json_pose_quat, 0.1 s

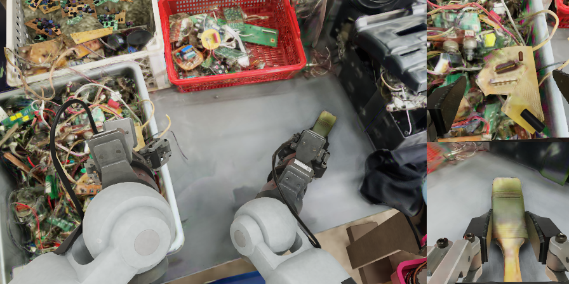R 663 -236 16, 64 -59 -50, -68 -74 0, 34. L 647 129 142, 63 8 -77, 12 -99 0, 82. Camera 336 35 825, 40 -7 -92, -18 -98 0
{"right": {"position": [0.663, -0.236, 0.016], "rotation": [0.182, 0.808, -0.314, 0.464], "gripper": 0.034}, "left": {"position": [0.647, 0.129, 0.142], "rotation": [0.022, -0.939, -0.054, -0.339], "gripper": 0.082}}

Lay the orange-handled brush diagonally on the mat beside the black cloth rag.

{"right": {"position": [0.664, -0.237, 0.013], "rotation": [0.184, 0.807, -0.314, 0.465], "gripper": 0.017}, "left": {"position": [0.649, 0.132, 0.140], "rotation": [0.022, -0.938, -0.057, -0.340], "gripper": 0.083}}
